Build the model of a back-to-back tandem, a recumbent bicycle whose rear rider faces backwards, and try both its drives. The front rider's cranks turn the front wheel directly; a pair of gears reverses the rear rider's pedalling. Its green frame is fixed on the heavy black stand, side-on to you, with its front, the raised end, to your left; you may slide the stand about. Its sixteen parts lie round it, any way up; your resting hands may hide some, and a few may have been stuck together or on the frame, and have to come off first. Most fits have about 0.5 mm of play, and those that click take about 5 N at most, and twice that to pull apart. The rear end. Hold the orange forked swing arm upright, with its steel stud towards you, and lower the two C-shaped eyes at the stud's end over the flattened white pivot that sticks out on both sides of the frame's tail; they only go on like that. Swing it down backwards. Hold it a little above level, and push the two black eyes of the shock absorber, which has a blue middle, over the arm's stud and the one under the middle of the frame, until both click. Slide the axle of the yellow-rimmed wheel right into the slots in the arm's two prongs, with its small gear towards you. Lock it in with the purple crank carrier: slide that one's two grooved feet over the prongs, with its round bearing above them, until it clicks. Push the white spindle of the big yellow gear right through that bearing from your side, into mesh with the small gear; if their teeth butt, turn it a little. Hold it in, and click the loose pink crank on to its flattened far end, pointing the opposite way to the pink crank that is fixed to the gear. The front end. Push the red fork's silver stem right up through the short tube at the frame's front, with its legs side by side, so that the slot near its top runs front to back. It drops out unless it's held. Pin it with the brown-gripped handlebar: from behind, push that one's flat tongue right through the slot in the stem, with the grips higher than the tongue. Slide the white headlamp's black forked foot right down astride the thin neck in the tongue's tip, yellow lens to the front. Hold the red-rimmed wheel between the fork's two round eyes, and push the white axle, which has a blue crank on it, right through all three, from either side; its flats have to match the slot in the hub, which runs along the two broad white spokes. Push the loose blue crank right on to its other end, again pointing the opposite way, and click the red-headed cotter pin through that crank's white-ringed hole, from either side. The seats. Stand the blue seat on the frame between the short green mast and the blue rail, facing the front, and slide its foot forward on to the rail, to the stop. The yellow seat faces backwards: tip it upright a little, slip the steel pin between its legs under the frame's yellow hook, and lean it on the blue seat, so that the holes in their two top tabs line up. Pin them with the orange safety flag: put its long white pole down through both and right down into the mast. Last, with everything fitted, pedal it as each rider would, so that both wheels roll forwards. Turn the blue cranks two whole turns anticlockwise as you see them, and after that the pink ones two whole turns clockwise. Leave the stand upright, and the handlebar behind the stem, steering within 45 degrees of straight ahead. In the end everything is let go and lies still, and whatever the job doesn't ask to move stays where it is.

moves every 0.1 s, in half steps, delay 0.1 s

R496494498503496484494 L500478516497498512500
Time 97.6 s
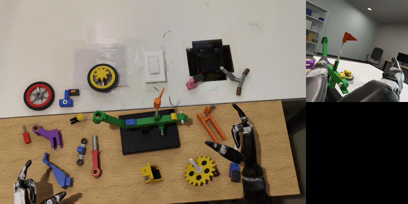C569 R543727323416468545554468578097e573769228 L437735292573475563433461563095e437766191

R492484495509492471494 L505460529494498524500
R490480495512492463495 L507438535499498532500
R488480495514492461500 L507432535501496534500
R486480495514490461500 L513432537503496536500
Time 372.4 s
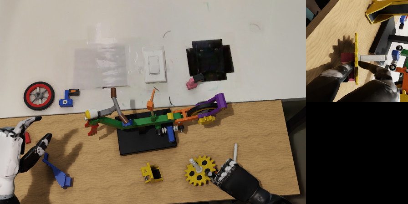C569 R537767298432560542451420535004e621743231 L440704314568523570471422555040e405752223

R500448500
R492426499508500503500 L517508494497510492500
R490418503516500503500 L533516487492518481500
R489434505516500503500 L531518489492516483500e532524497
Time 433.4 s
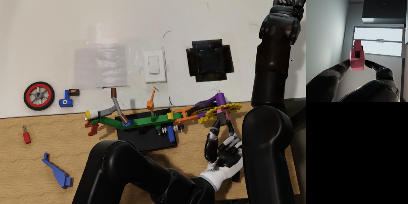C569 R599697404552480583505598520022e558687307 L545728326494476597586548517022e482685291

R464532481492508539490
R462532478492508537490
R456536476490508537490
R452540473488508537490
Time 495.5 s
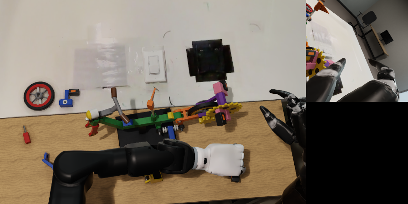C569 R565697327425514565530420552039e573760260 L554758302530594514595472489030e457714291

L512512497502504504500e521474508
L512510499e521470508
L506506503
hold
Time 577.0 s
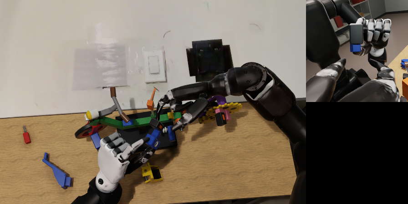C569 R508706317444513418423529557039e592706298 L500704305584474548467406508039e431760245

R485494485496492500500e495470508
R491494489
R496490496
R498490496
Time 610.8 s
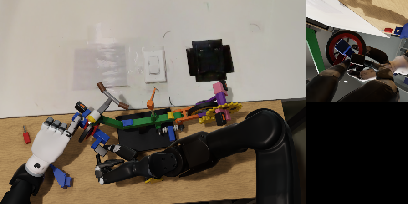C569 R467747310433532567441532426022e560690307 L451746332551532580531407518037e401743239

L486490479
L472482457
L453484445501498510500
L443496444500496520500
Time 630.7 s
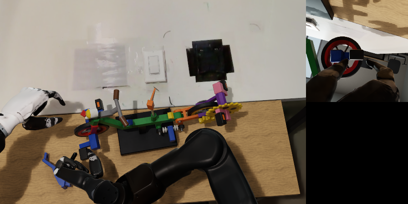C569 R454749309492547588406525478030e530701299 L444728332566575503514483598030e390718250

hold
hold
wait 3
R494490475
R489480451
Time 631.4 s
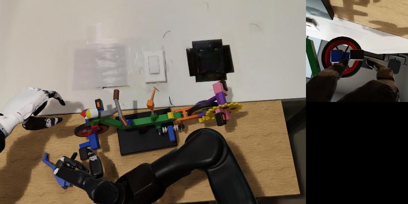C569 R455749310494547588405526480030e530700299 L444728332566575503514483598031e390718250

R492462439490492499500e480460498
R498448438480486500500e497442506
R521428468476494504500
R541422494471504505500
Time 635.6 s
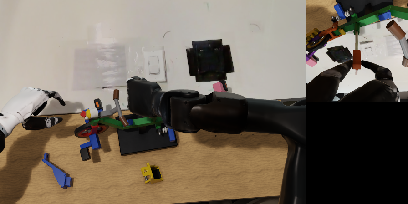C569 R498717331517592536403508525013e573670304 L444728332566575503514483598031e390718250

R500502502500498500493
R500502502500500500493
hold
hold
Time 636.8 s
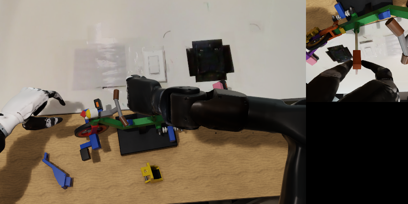C569 R498713332517592534403508525013e573668304 L444728332566575503514483598031e390718250

R498456500
R496474500
R498490496
R498494496
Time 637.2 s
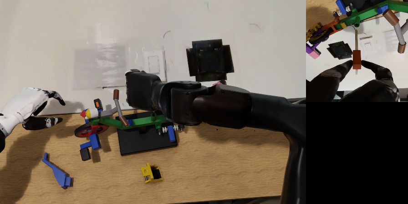C569 R498709332516592535403508525013e572665303 L444728332566575503514483598031e390718250

R498494496
R498494496
R500494496
R500496498
hold
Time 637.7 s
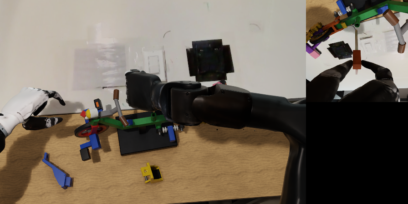C569 R498708332517592535403508525013e574665303 L444728332566575503514483598031e389718250

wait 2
R520490502499506514493 L487512487503504512500
R540480504497510528493 L474524473508506525500
R556478507497514536493 L469542465507510533500
R566488508494516538493 L474556457503512534500
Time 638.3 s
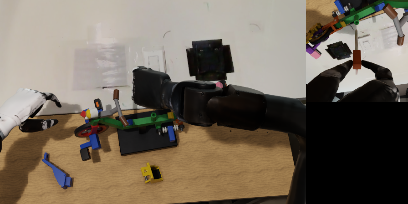C569 R503703332505594535404494528013e582666301 L440730329555583505521481596031e387716247

R562496506495514536493 L480564456499512532500
R560500504495512534493 L482564454497510530500
R544504502496510522493 L489546467498508518500
R544506502496510524493 L487544465500510520496
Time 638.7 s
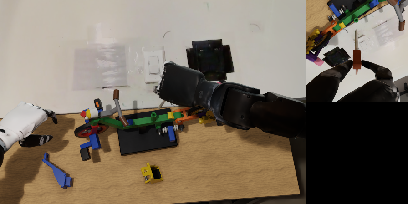C569 R513701333487593534410475536013e598673296 L436741321538592502530486594031e384715241

R544500498497510532493 L478552460505510529500
R553508495495512536493 L474556451505514531500
R560512498495516536493 L472556451503516528500
R560514498497516534493 L472562457502518526500
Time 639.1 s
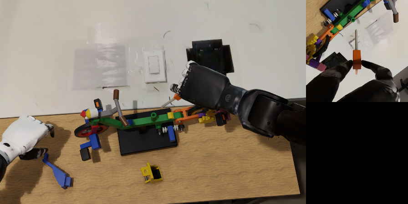C569 R518699331468589534419456539013e609678290 L432749315521598504540488591031e383715237

R558514497497514534493 L473568463500518526500
R540516498496510522493 L484550474497512516500
R542516500496512520493 L492548481495510512500
R544504500499514530493 L487558487495510516500
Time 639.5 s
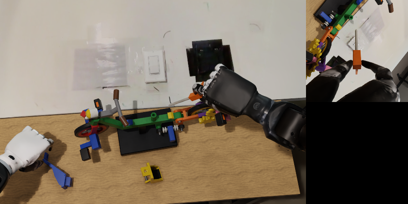C569 R526699331452580537434440544013e620686280 L427759310504600504551495586031e381715233

R550506499497516534493 L495544489495506510500
R556512501495518534493 L503520494e497488506
R554512499495518534493 L506506499e495480506
R552512499495516534493 L502504496
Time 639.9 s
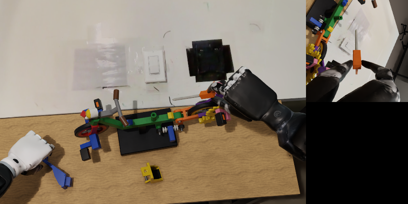C569 R534696330438567542453426549013e626692273 L426766308500600500554500584031e382715233

R550512499497516534493e527550450
R552512501497516532493e523552452
R553518497493516533493
R553520497493516533493
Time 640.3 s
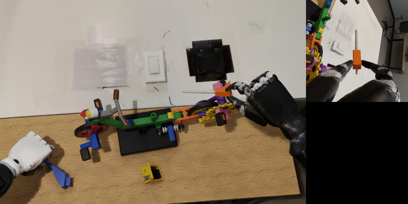C569 R544694330427548549480417552013e632700264 L426766308499600500554500584031e381713234

R553520495495516534493 Le495480506
R555520493495516534493 Le495478506
R553522493495516532493 L496500500
R547524492496514526493
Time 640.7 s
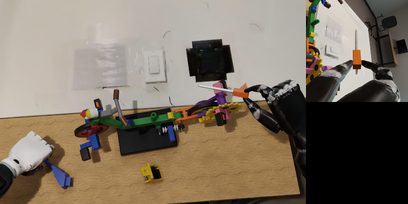C569 R554694329423530556506415553013e634706256 L426766308500600501554500584031e381712234

R539522494496512520493
R521518494495508512493
R517514494497506510493
R518508496499506510493 Le497484506
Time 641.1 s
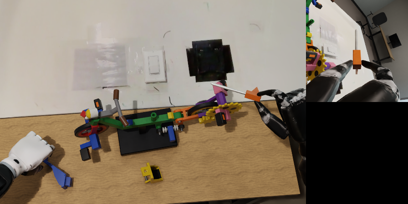C569 R559696328424522561517417553013e635710251 L426766308500600501554500584031e381711234

R518510496497506510493 Le497482506
R516510496497506510493
R516508496499506510493
R516508496499504510493
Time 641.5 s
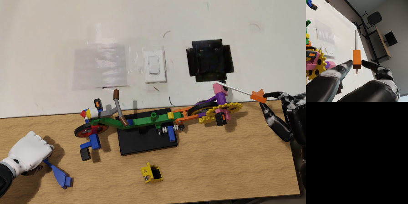C569 R562696328425518563525418552013e635711249 L426766308500600501554500584031e380710235

R514508495499504508493
R510506497500504504493
R504506498
hold
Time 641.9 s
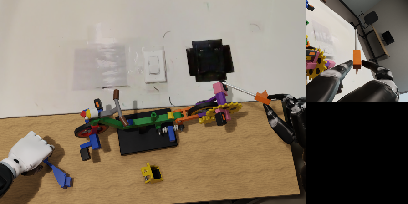C569 R564697327425516564528419552013e636713247 L426766308500600501554500584031e380709235

hold
hold
hold
hold
hold
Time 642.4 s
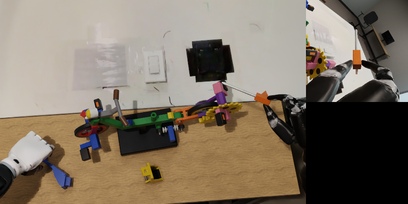C569 R564697327425515564528420552013e635713247 L426766308500600501554500584031e380709235

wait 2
L498514500
L496526502498500500500
L496528500
L498526498
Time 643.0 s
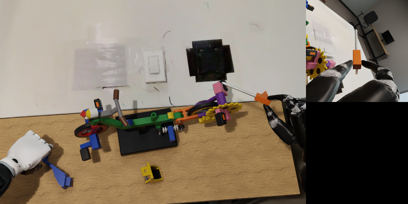C569 R564697327425515565529420552013e635713247 L425767309500600501553499585031e380710235

L502524496
L502524496
L502522496
L502522496e502500504
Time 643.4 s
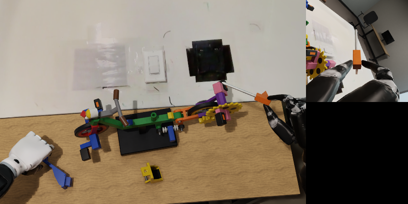C569 R564697327425515565529420552013e635713247 L425771309500600501553499585031e381711235

L500522496e501498506
L498516498
L498504504500498500469
L500500504502498500469
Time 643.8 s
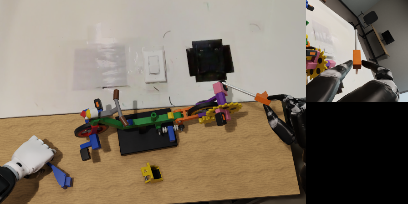C569 R564697327425515565529420552013e635713247 L425775307500600499554501584007e381712236

hold
hold
hold
hold
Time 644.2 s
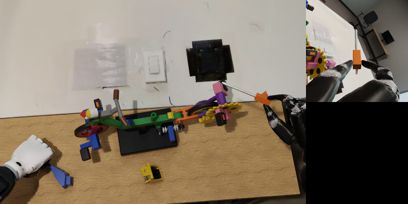C569 R564697327425515565529420552013e635713247 L424775308500600500553500585007e381711236

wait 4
L500474500
L500446500
L510416501508510505498
L514398505517516512498
L528390501521520512498
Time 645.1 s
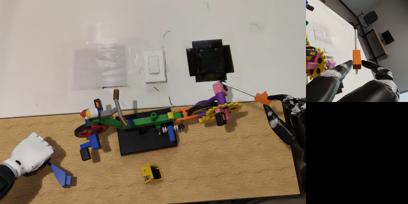C569 R564697327425515565529420552013e635713247 L428763307498600504558498581007e380706236

L535388495521522514498
L537386495521520514498
L538384500521518514498
L544388506519516514498
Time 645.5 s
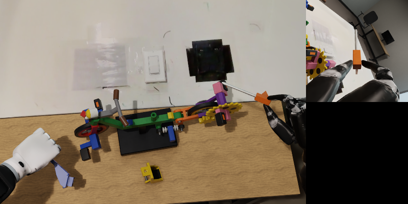C569 R564697327425515565529420552013e635713247 L434745306491598515569495573007e379698237

L549390515517516514498
L557394529519516514498
L565396538521516512498
L574404541523516512498
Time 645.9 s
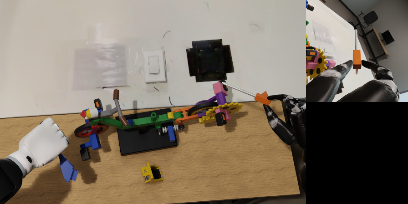C569 R564697327425515565529420552013e635713247 L444723310482594528576495565007e383690247

L576408543525516514498
L580414544527518517498
L582418544529520517498
L583428540530518519498
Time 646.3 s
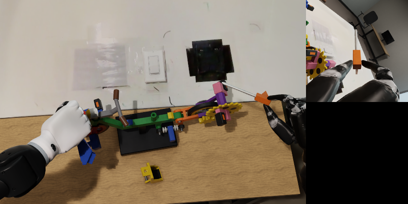C569 R564697327425515565529420552013e635713247 L459707319477585546583493555007e392684262

L581436534530518521498
L576448527526518519498e558450550
L570456523526516519498e553448539
L545470514519510514498
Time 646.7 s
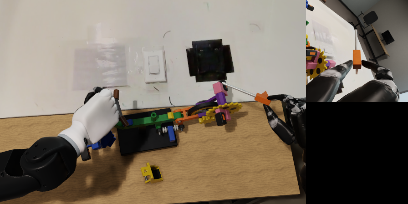C569 R564697327425515565529420552013e635713247 L472697325471570565589495545007e403678273

L549476513519510514498
L556476519524512518498
L567484516526516521498e554464529
L565490514524516522498e554462525
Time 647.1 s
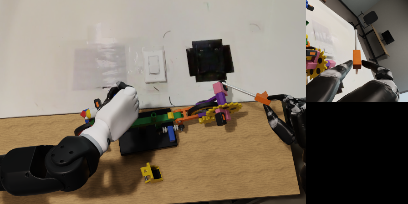C569 R564697327425515565529420552013e635713247 L481692329471558576592497538007e410673279

L559498514524516524498
L559504514526516525498
L553522509522516526498
L549534509521514528498e548488521
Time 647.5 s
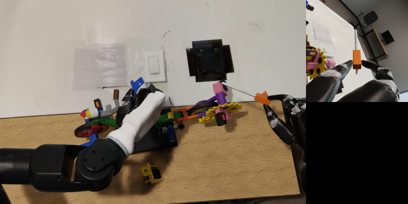C569 R564697327425515565529420552013e635713247 L493691332471537588596506528007e420670284

L543546508519514528498e546488518
L537554508517514530498
L527564509515514530498
L522578506513512531498
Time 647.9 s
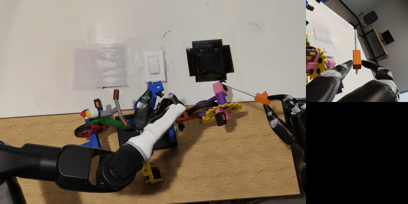C569 R564697327425515565529420552013e635713247 L502699334477514596595522520007e429670288

L510562503506506521498e529500509
L504560500502506518498e526494506
L500548504508506519498
L498546504506504517498
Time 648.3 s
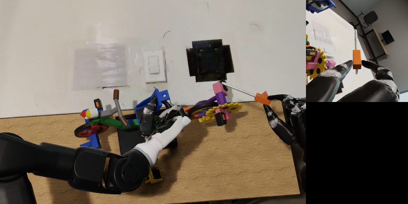C569 R564697327425515565529420552013e635713247 L504711335480506598592535516007e434673290

L498546500503504514498
L496530502501502510498e516494503
L496524502501500508498e518488502
L496520502503500508498
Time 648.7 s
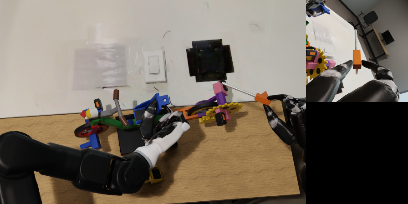C569 R564697327425515565529420552013e635713247 L504719335482504598590542515007e436674291

L498516500501502506498
L494518501501500506498
L494516501501500506498
L496518502e512496501
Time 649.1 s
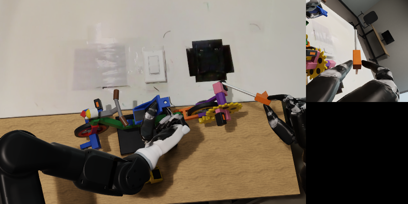C569 R564697327425515565529420552013e635713247 L504721335484502599588545514007e438674292

L496518502502500504498e514494501
L496512502503500506498
L498502502
L498498504
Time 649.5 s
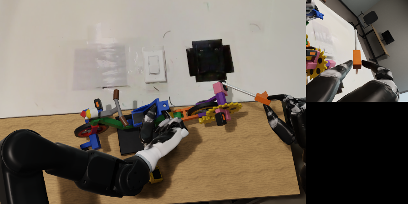C569 R564697327425515565529420552013e635713247 L504725334485501599587547513007e440674292

L496498504
L496498504
L496498504
L496498502
L498498502
hold
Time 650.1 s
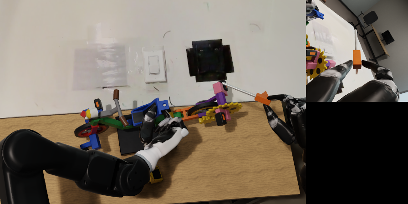C569 R564697327425515565529420552013e635713247 L504725335484501599587548514007e440674292

hold
L500506502498500502498
L498512502
L498514502496500504498
L500518500496500504498
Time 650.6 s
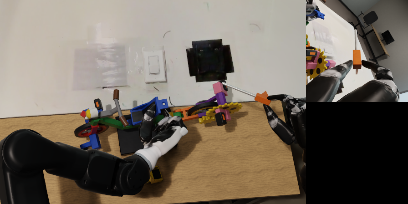C569 R564697327425515565529420552013e635713247 L503725335484500599586548514007e440674292

L500516500
L500512498
L500508498e506494501
L502506498e506494501
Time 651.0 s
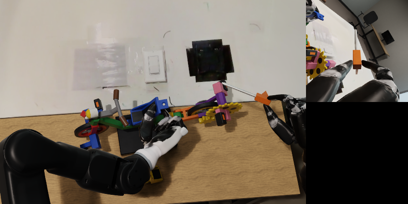C569 R564697327425515565529420552013e635713247 L503726336484501599586549514007e441674292

L502504498
hold
hold
L502508498496500500498
L504512496
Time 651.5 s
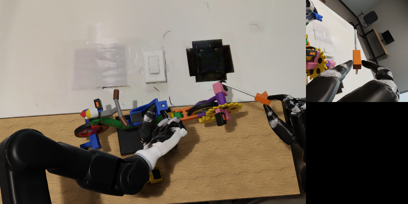C569 R564697327425515565529420552013e635713247 L503728335483502599585550513007e441674292

L504508496
L502504498
hold
hold
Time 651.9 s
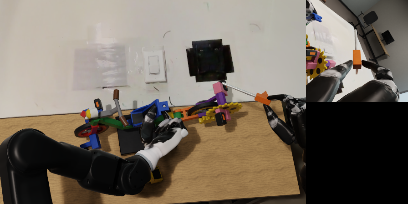C569 R564697327425515565529420552013e635713247 L504728335484502599586550513007e442675292

L500506498
L498510498498500500498
L500506498
L500504498
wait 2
L500504498
L498506498
L498506498
hold
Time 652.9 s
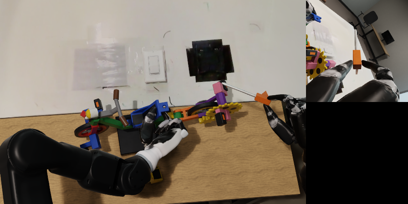C569 R564697327425515565529420552013e635713247 L504729335484503599586550512007e442675292

hold
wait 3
L500502500502500498498
L498502500
L492502499
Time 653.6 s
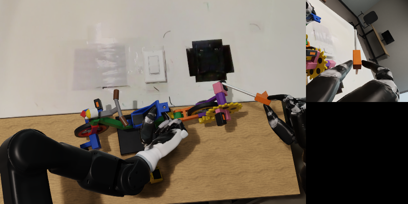C569 R564697327425515565529420552013e635713247 L503730335484503599586550512007e441676293

L490498499
L490498499
L490500499
L488500499
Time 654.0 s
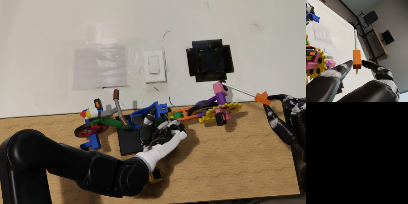C569 R564697327425515565529420552013e635713247 L503730334485503599586550512007e441676292

L492500499
L494500499
L496500500
hold
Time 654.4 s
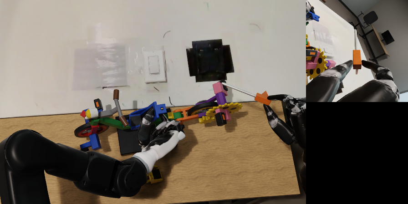C569 R564697327425515565529420552013e635713247 L502730334485503599586549512007e440676292

L496500502
L496500502
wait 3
L500500502
L500498504
L500498504
L502496504
L499496506
L496498502
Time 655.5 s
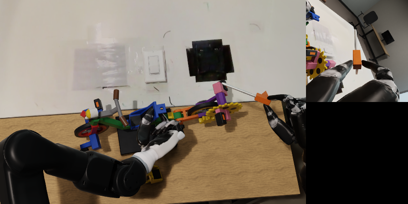C569 R564697327425515565529420552013e635713247 L502730334485503599587549512007e439676292

L495502493
L499502494
hold
hold
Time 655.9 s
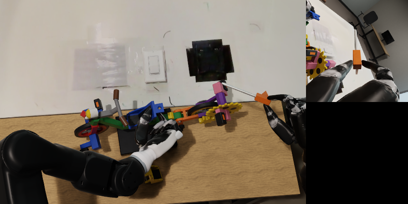C569 R564697327425515565529420552013e635713247 L501730334484503599586549512007e439676292

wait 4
L494500497
L490500497
L484500499
L484500500
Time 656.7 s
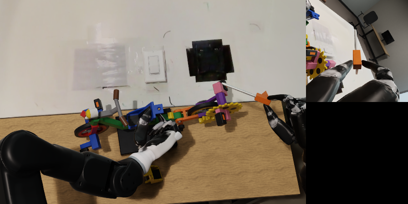C569 R564697327425515565529420552013e635713247 L500730334485502599587548512007e438676292

L482502502
L478504504
L478504504
L480504504
